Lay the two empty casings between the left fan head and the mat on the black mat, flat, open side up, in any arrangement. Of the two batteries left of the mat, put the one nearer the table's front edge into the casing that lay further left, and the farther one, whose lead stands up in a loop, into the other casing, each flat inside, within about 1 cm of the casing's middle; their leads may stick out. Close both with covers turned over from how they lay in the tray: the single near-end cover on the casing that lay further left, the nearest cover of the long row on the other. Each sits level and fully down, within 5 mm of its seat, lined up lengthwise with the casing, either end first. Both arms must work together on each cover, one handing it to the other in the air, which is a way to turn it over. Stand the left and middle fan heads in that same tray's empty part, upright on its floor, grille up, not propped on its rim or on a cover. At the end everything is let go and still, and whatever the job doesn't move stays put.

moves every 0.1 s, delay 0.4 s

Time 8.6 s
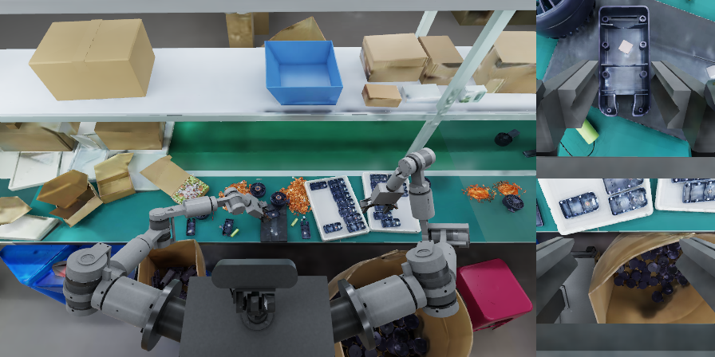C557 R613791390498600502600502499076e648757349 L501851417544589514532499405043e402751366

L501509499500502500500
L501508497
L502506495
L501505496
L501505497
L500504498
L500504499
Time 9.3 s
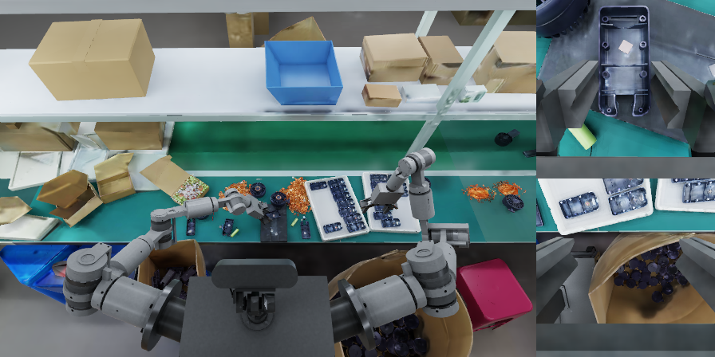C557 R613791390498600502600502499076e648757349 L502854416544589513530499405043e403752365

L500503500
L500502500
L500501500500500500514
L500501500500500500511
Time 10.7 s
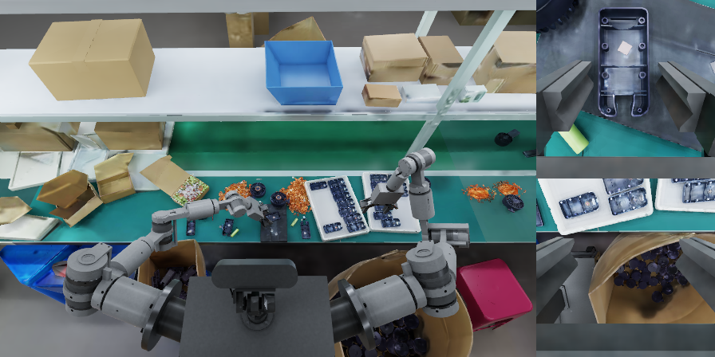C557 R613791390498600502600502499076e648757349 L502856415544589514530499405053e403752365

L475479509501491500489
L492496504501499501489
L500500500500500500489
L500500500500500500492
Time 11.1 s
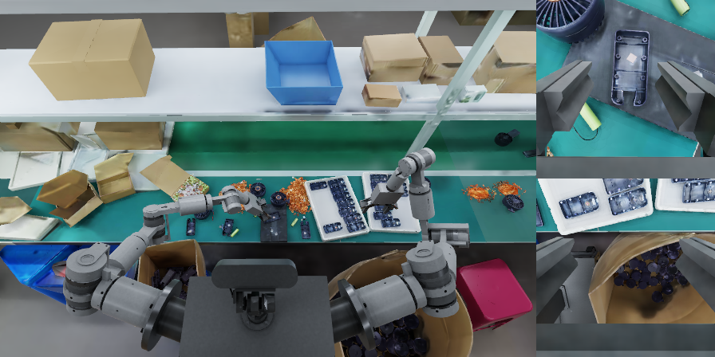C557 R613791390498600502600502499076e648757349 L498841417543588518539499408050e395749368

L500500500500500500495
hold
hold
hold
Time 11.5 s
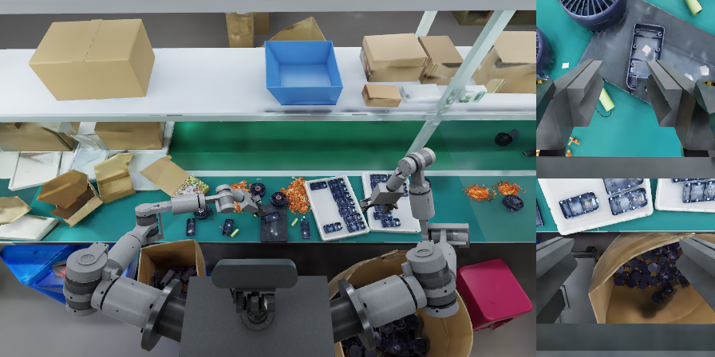C557 R613791390498600502600502499076e648757349 L493838419542589520544500410035e389748369

L499502500500498500500e501502499
L497506501499494501500e503507495
L494510501499489502500e505514490
L492513502499484501500e506519485
L489515502500481501500e506522482
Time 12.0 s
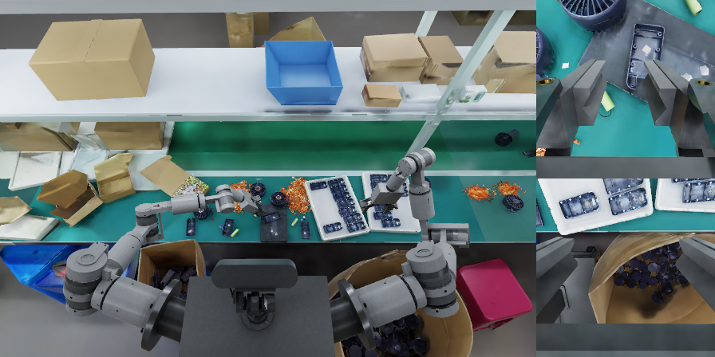C557 R613791390498600502600502499076e648757349 L493839419542589521544500410031e389749369

L487514503501479501500e507522480
L487512503501480500500e507521479
L488511502501481499500e506519480
L490508502501485499500e505514484
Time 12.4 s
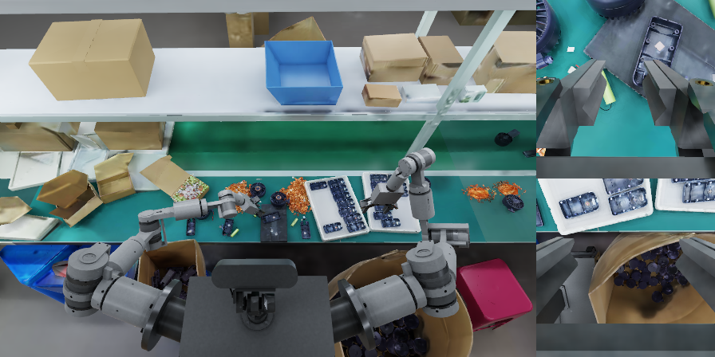C557 R613791390498600502600502499076e648757349 L491843420536589527562499421031e391755364

L493504501501492500500e503508490
L497502500500497500500e501503496
hold
hold
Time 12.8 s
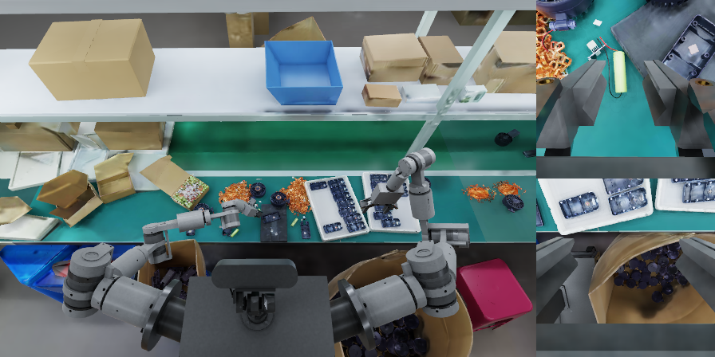C557 R613791390498600502600502499076e648757349 L485847422526589538582500443031e394763356

hold
hold
L500506500
L500511499500498500500
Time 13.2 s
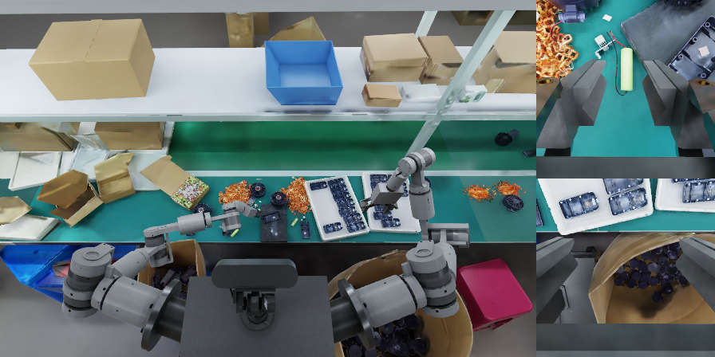C557 R613791390498600502600502499076e648757349 L484848422524589540585500448031e395765354

L500514499
L501514500
L500514500
L500514499
L500514499
L500509500
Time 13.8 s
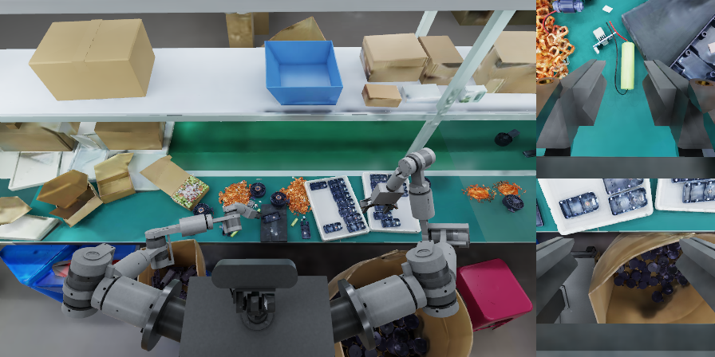C557 R613791390498600502600502499076e648757349 L484853422523589540586500449031e396766353

L500504500
L500504500
L501503500500500500495
L500501499500500500495
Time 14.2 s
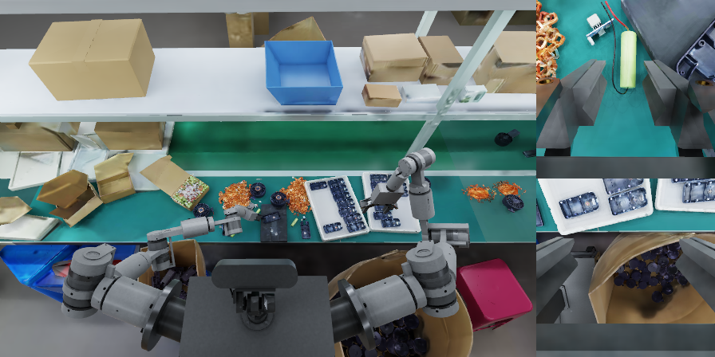C557 R613791390498600502600502499076e648757349 L483858422523589540586500449031e397767351

L500500499500500500489
L500500500500500500489
L500500500500500500489
L500500500500500500491
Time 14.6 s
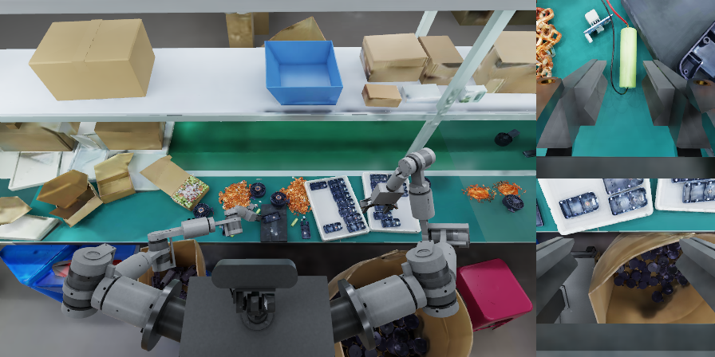C557 R613791390498600502600502499076e648757349 L484860422523589540586500449028e398767351

L500500500500500500492
L500500500500500500493
L500500500500500500495
L500500500500500500495
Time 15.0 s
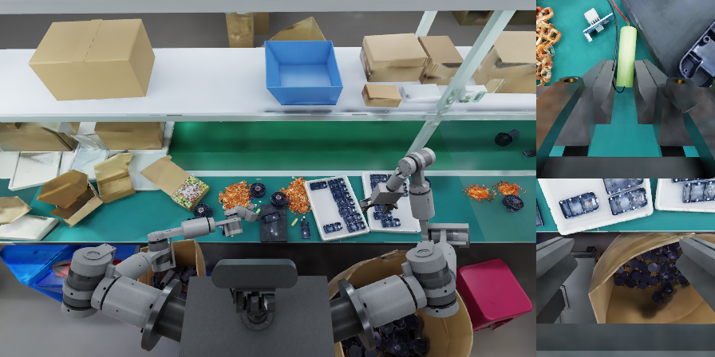C557 R613791390498600502600502499076e648757349 L484860422523589540586500449014e398767351

L500485500500500500505
L500470500
L516464496500509500500
L532462491500517500500
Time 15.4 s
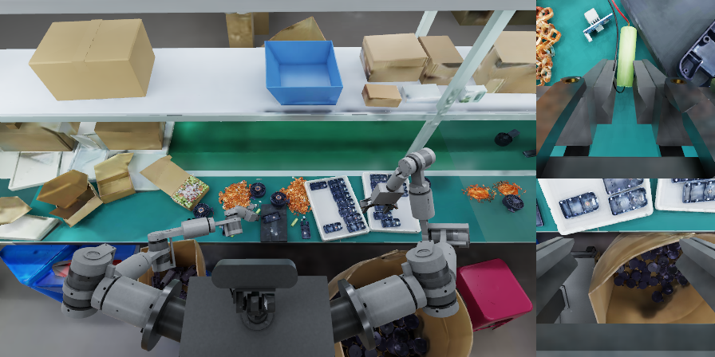C557 R613791390498600502600502499076e648757349 L484860422523589540586500449013e398767351

L521477495500510499500
L505494499
hold
hold
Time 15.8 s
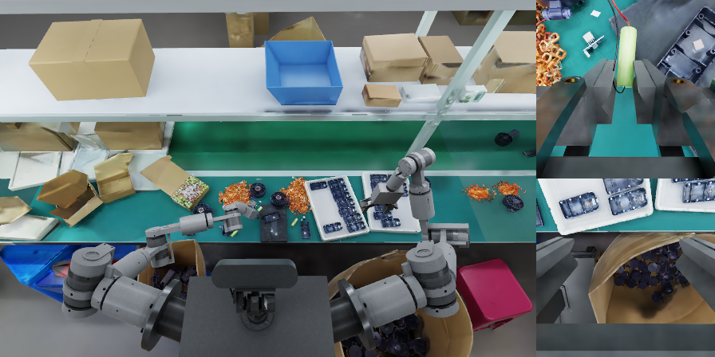C557 R613791390498600502600502499076e648757349 L488848420527589537581500441013e396764354

hold
L500501500500501500500e501500500
L502504498500504501500e501498502
L505507495499509502500e503496504
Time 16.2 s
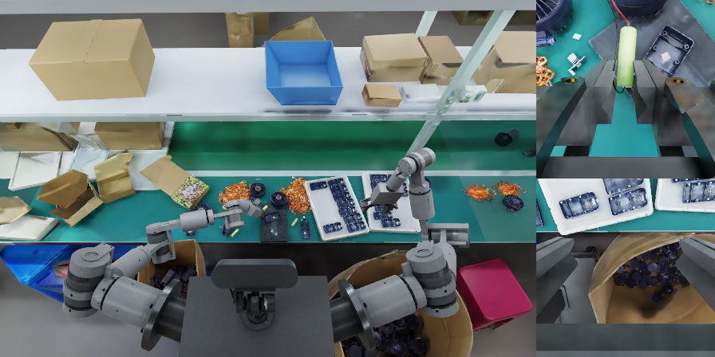C557 R613791390498600502600502499076e648757349 L492843419530588536577499437013e397762357

L507508493498513502500e503494505
L509508493498515501500e503493507
L510508494498516500500e503492507
L510506496499516500500e504492507
L510504497500516499500e504491507
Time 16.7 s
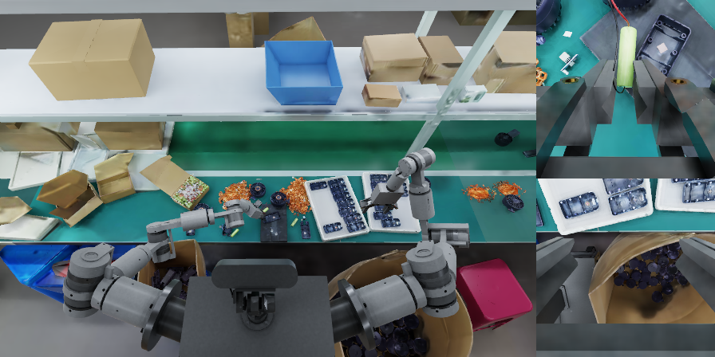C557 R613791390498600502600502499076e648757349 L493846417531590532571500429013e398761358

L510502499500514498500e503491507
L509500501500512498500e503492507
L508499502501510498500e503493505
L506498503501507498500e501495504
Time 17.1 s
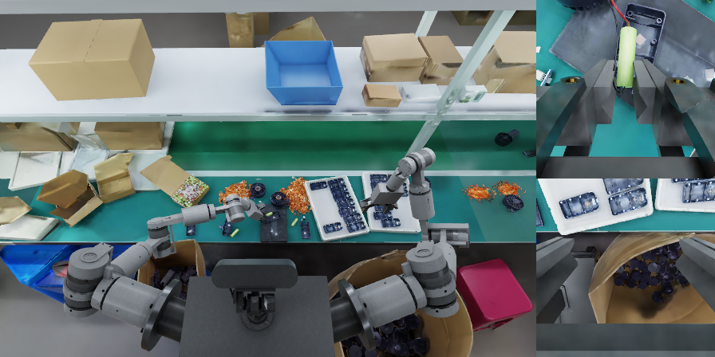C557 R613791390498600502600502499076e648757349 L498849415537590521550499414013e399758361

L504498502501504498500e500497502
L502499501e500499501
hold
hold
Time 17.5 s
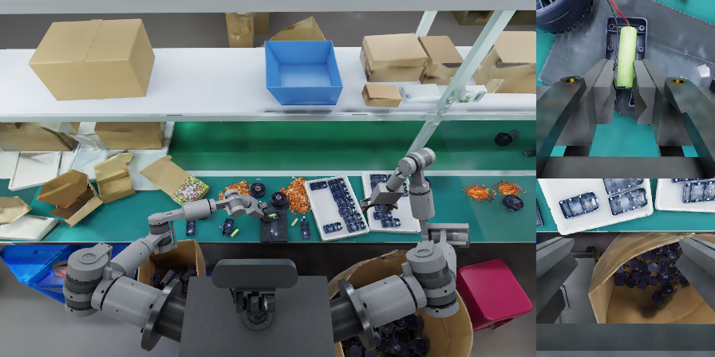C557 R613791390498600502600502499076e648757349 L501850415543589515534499406013e400755363

hold
hold
L500504498500496500500
L501508496500492500500
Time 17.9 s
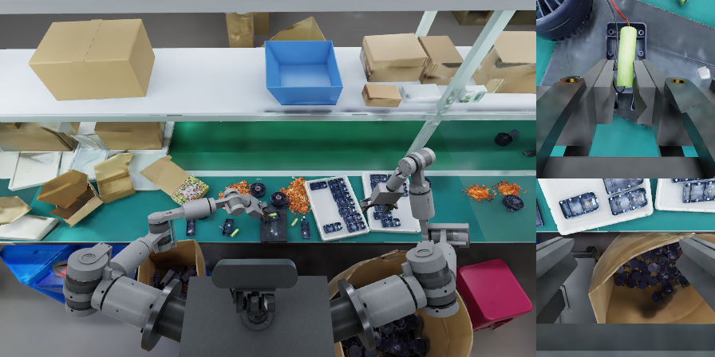C557 R613791390498600502600502499076e648757349 L502849415544588515533499405013e400754363

L501508495500496501500
L501506496
L502505497
L501505499
L500503499
L500502500
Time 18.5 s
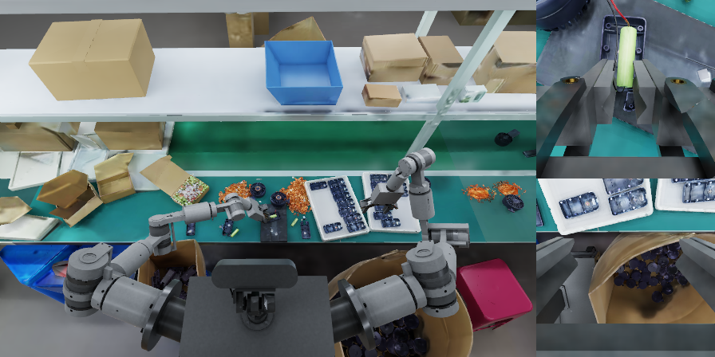C557 R613791390498600502600502499076e648757349 L502852414543589517539499408013e400756362

L500501500500500500514
L500500500500500500510
L500500500500500500507
hold
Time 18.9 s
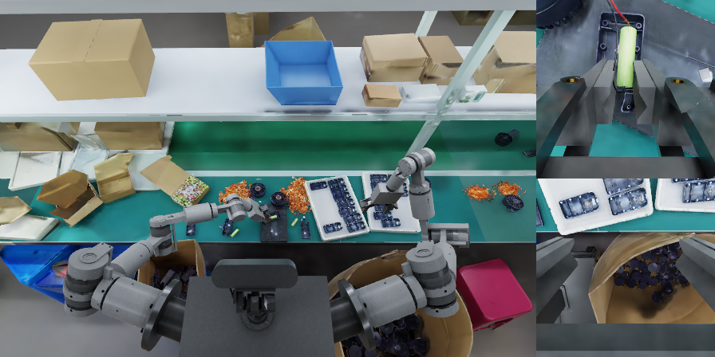C557 R613791390498600502600502499076e648757349 L502853414543589518539500408013e401757361

hold
hold
L503498504
L507496509501500500500
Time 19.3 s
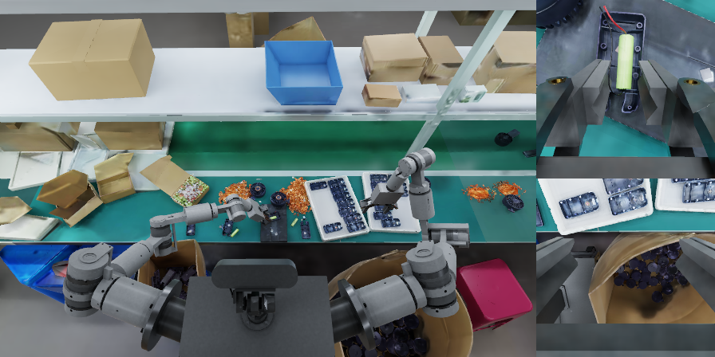C557 R613791390498600502600502499076e648757349 L502853414543589518539500408023e401757361

L508495510
L502497511502500500500
L498498513503500501500
L497500508
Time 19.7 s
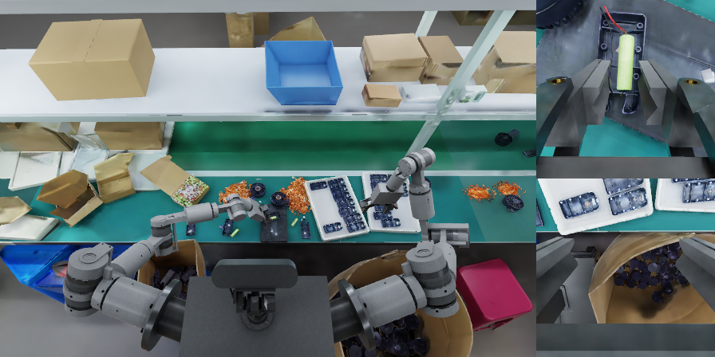C557 R613791390498600502600502499076e648757349 L503853415542589518539500408023e402756361

L497500508502500500500
L497500511503500501500
L498499507
L497499507
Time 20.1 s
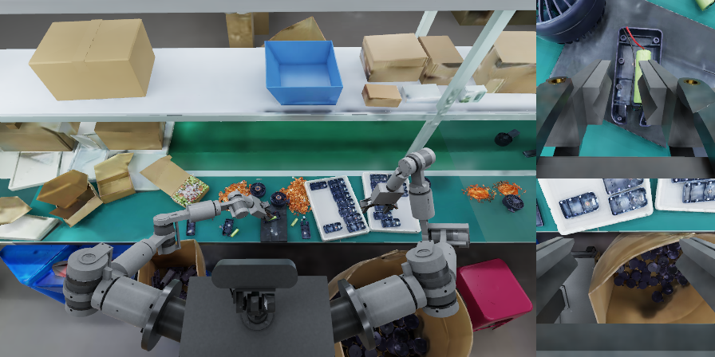C557 R613791390498600502600502499076e648757349 L503852419542589520539503408023e405755362

L497500509501500500500
L498500507
L499500506501500500500
L498499507502500501500
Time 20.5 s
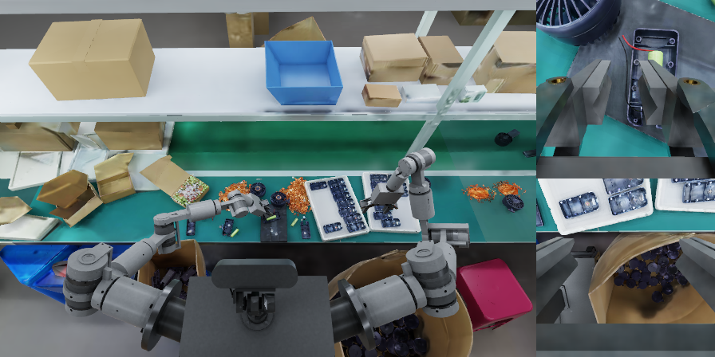C557 R613791390498600502600502499076e648757349 L502852422541588523539506408023e405754362

L498499504
L500488502
L500476500
L500481501500500500540
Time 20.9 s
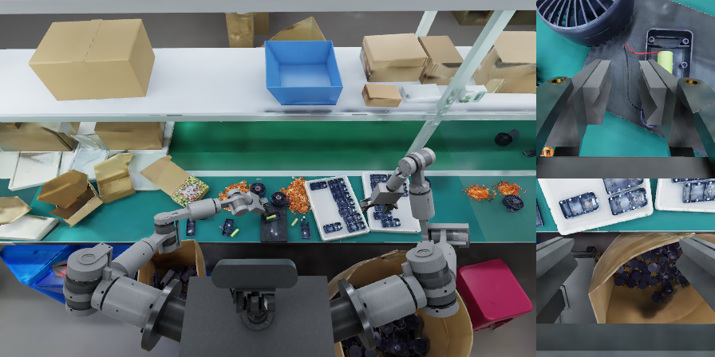C557 R613791390498600502600502499076e648757349 L501852426541588524538507408023e406753363

L499490501500500500540
L500496500500500500532
L500499501500500500513
hold
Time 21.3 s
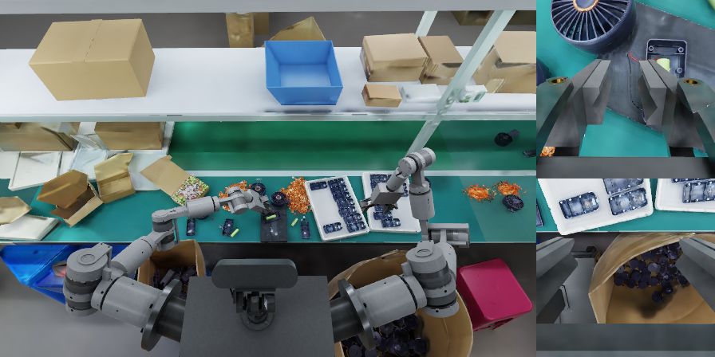C557 R613791390498600502600502499076e648757349 L502846426540588525538508408028e404752365

hold
hold
hold
L499500499e499501500
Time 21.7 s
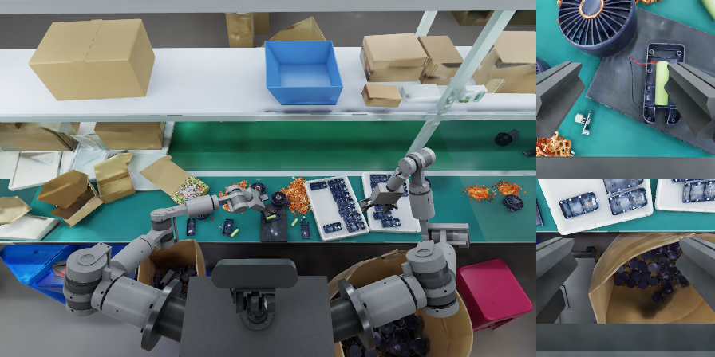C557 R613791390498600502600502499076e648757349 L501845426540588525538508408065e403751365

L498501499498497499500e498501500
L496503498496494499500e498501500
L493504496495492499500e497501500
L491504495494490499500e496501500
L489505494492487499500e497501500
L487506493491485499500e496501500
L486506492490484499500e496501500
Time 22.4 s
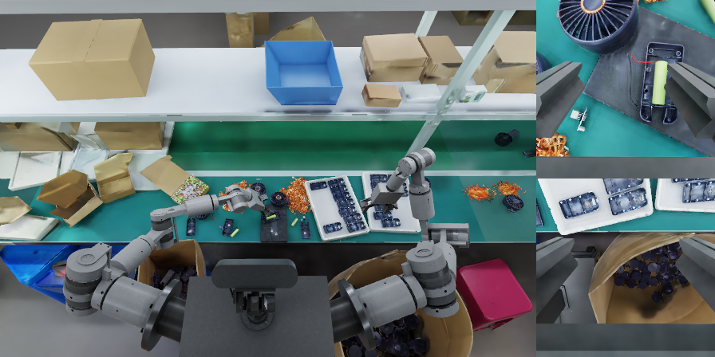C557 R613791390498600502600502499076e648757349 L500845426540588524544504410065e402751365

L485507491489482500500e496502499
L484507489489480500500e495502499
L483507488488479499500e492502500
L481507488488478500500e492502500
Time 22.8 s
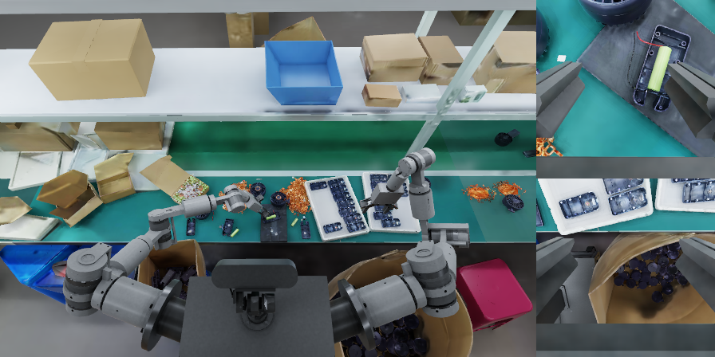C557 R613791390498600502600502499076e648757349 L495848423537591521562493422065e400752365

L481507487488477501500e493502499
L481506487488477501500e493502499
L480506486488476501500e492502499
L480505486488476501500e491502499
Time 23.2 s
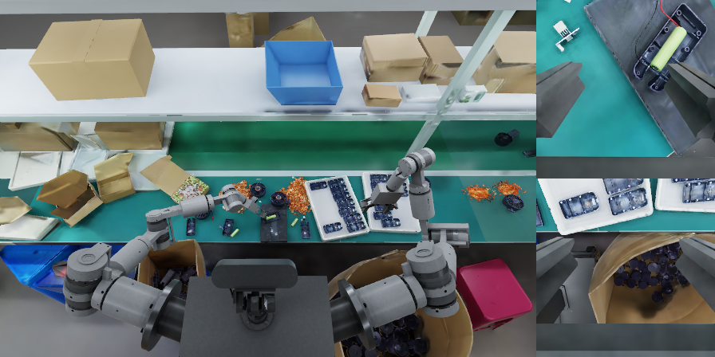C557 R613791390498600502600502499076e648757349 L488850418532594515583480449065e398753365

L480505486489476502500e492502499
L481504485489476503500e493502499
L482504485489477503500e493502499
L482503486490478503500e492502499
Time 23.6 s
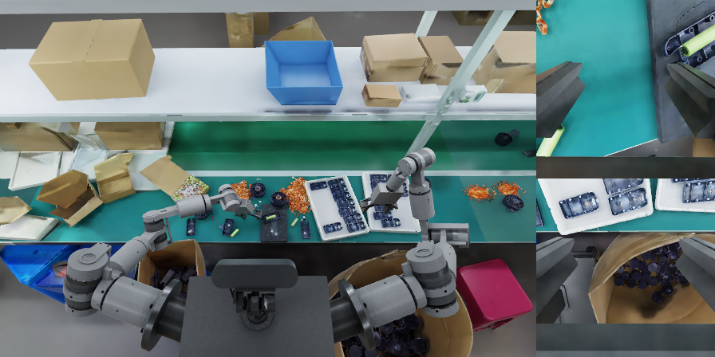C557 R613791390498600502600502499076e648757349 L480853412526596508596475488065e395754365

L483502486491479503500e491502499
L484502487492479503500e492502499
L485502488493481504500e493502499
L485501488493483504500e494501499
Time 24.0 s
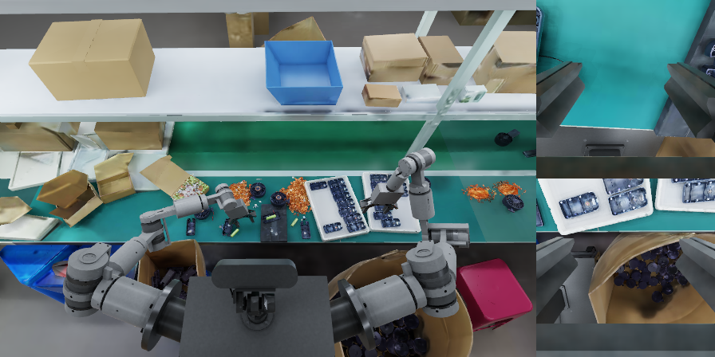C557 R613791390498600502600502499076e648757349 L471855406520598500594480528065e392754365

L487500490494484503500e494501499
L489500491495486503500e495501499
L491500492496489503500e497501499
L493500494497492502500e497501499
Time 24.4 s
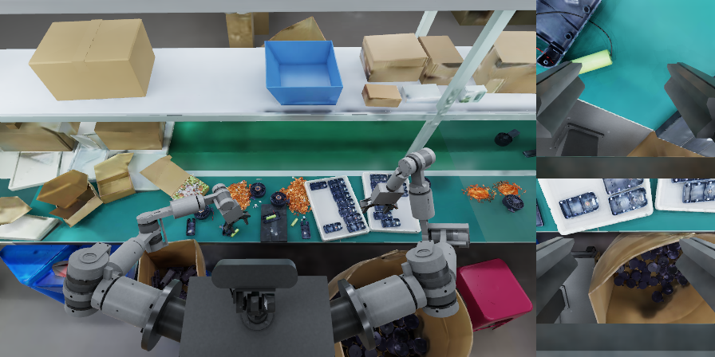C557 R613791390498600502600502499076e648757349 L465855400516599494581490558065e389755364

L495500496498494501500e498500500
L497500498498496501500e499500500
Le501500500
hold
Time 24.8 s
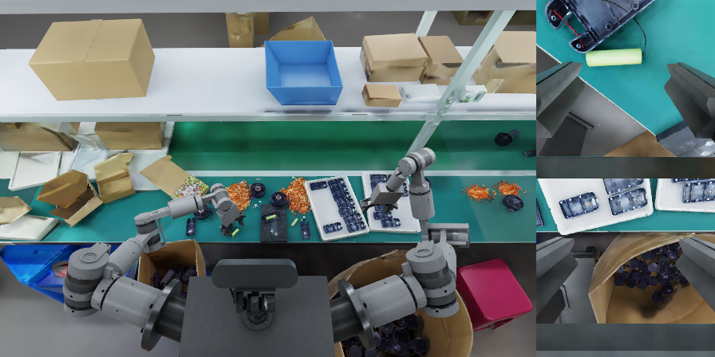C557 R613791390498600502600502499076e648757349 L460855397513599490568498573065e388755364

hold
hold
hold
L500506499
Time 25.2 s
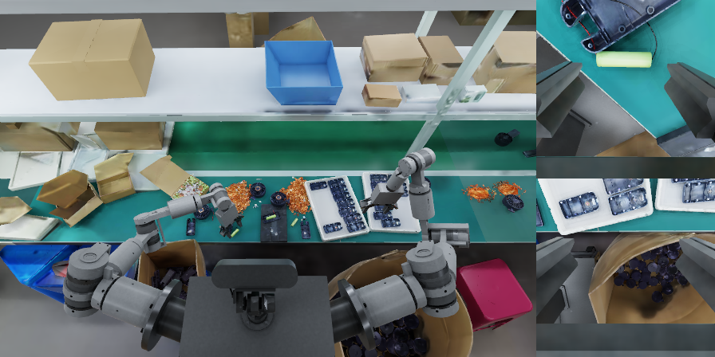C557 R613791390498600502600502499076e648757349 L459855396513598488565501576065e387756364

L500511499
L500508500
L500508500
L500509500
L500508500
L500506500
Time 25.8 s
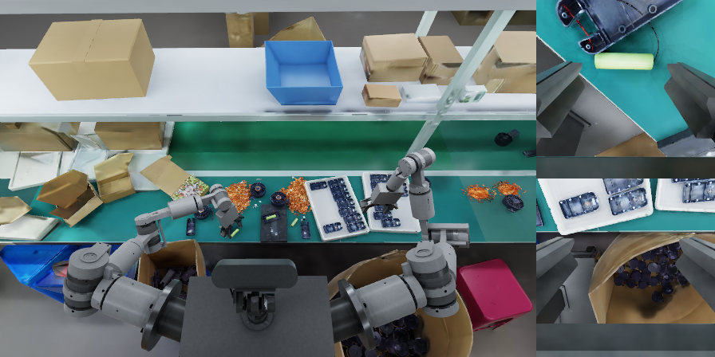C557 R613791390498600502600502499076e648757349 L459858395513598488564501577065e388756363

L500505499
L500502499500500500495
L500501500500500500495
L500500500500500500495
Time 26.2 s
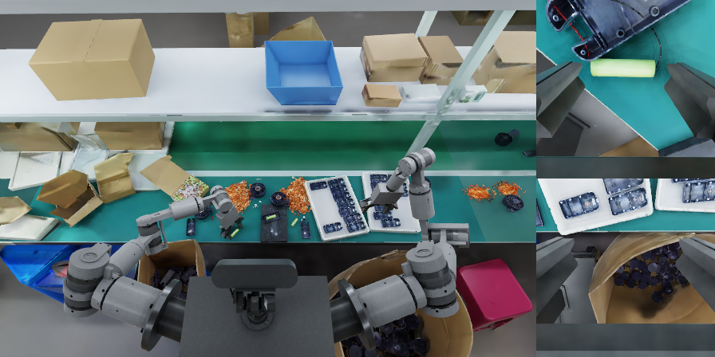C557 R613791390498600502600502499076e648757349 L459861396513598488564501577065e389757362

L500500500500500500489
L500500500500500500489
L500500500500500500489
L500500500500500500492
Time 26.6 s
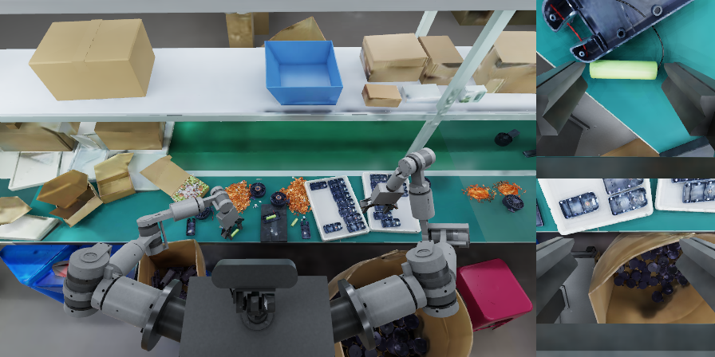C557 R613791390498600502600502499076e648757349 L459862395513598488564501577061e389757362

L499500500500500500495
L500500500500500500495
L500489500500500500505
L500476500
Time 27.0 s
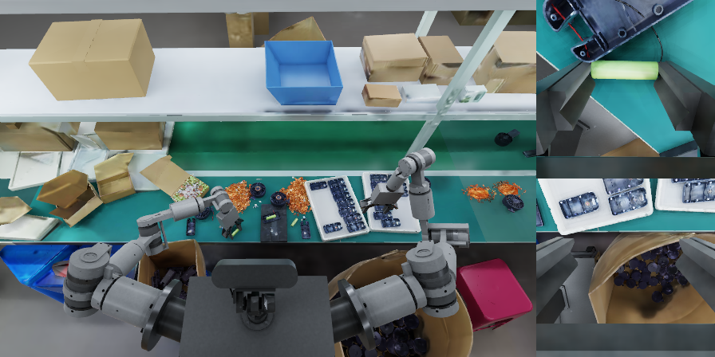C557 R613791390498600502600502499076e648757349 L459862395513598488564501577050e389757362

L499481501
L499490501
L500496500
hold
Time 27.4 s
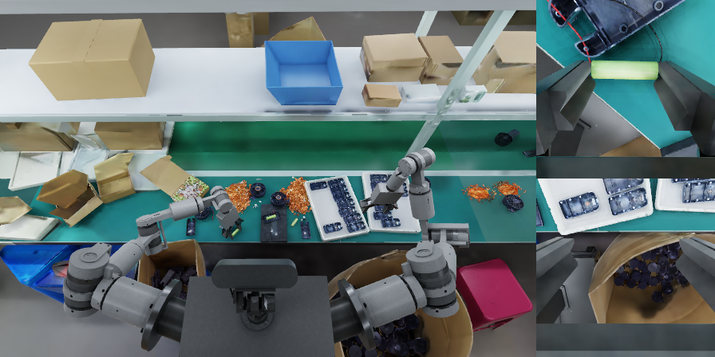C557 R613791390498600502600502499076e648757349 L459859395513598488565501576049e389757363

hold
hold
L499501501501498501500e501500500
L496502503501494505500e507501499
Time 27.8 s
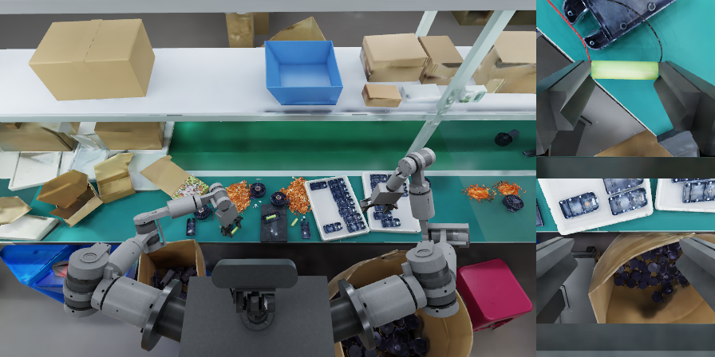C557 R613791390498600502600502499076e648757349 L459855395513598488565501576049e387755364

L493503506501489509500e517502498
L492503508503484511500e522502497
L490501509505482513500e524501497
L489499509506481514500e527500496
L490496509507481513500e527500496
L492494508507484511500e524500495
